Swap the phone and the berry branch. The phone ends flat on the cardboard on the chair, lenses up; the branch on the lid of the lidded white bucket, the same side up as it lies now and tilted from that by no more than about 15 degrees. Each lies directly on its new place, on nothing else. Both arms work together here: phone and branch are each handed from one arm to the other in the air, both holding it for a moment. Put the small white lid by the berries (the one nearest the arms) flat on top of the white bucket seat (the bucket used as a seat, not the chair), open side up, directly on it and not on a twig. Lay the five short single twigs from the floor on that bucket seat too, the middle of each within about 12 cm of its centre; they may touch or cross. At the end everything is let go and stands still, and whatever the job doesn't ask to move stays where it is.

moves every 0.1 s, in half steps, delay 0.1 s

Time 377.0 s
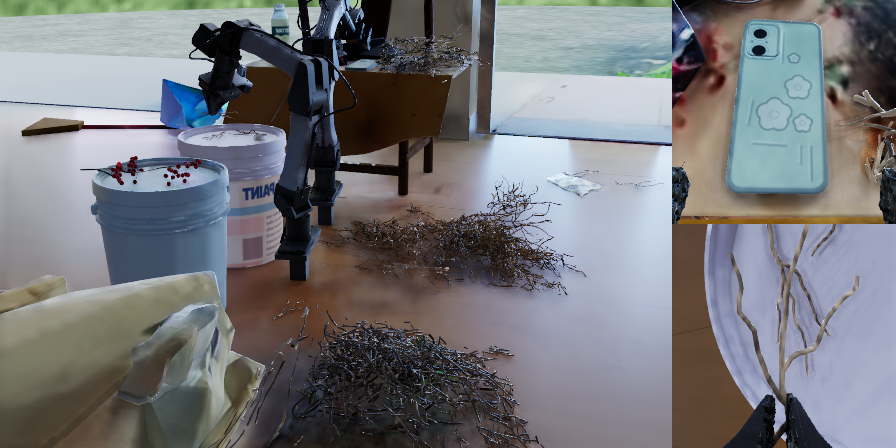C518 R417604792474588539571545446009 L517580943528568567593497464094

R491538465484504473500
R492536473486506475500
R497536482490508479500
R499534490493508483500
R502532494495508484500
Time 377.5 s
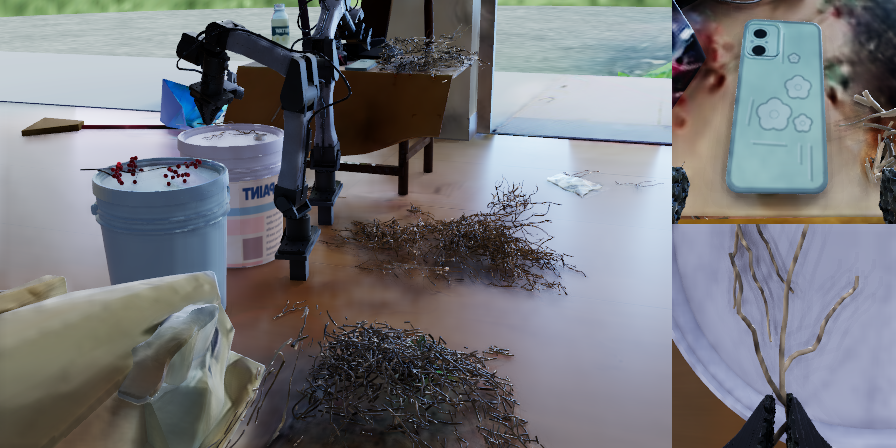C518 R415608786481593531576534444009 L517580943528568567593497464094

R500534498497506484500
R498538498497506484500
R498536500497506484500
R502540504497506484500
R502544506497506486500
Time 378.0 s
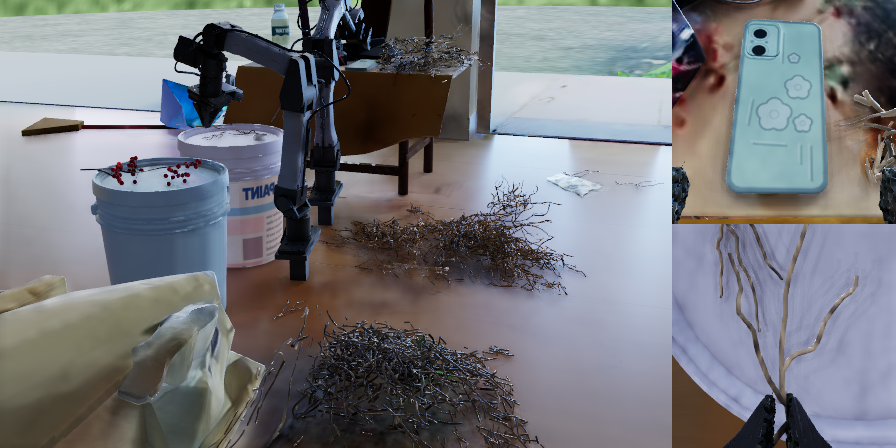C518 R415610785484594530576531444009 L517580943528568567593497464094

R502542506499506486520
R500534506499506490520
R497524508501506492513
R497522508502504494500
R497522508502504494500
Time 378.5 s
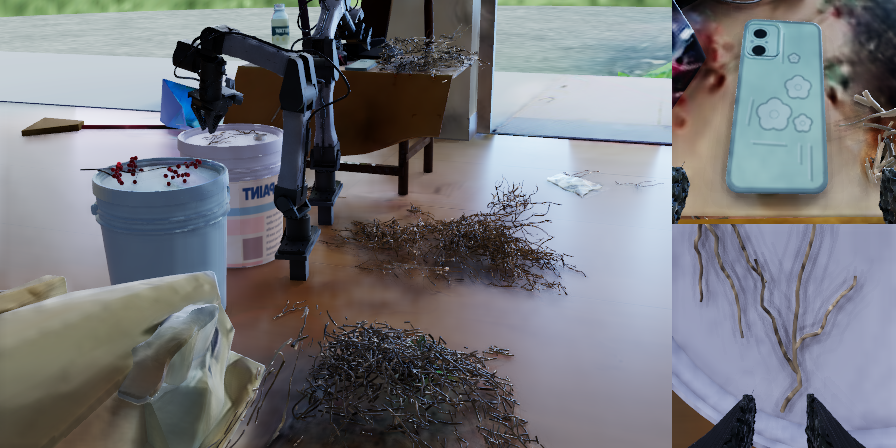C518 R416612784487595528577528443028 L517580943528568567593497464094

R495522508502504494500
R495518508502504494500
R493510509
R494508506
R496506504
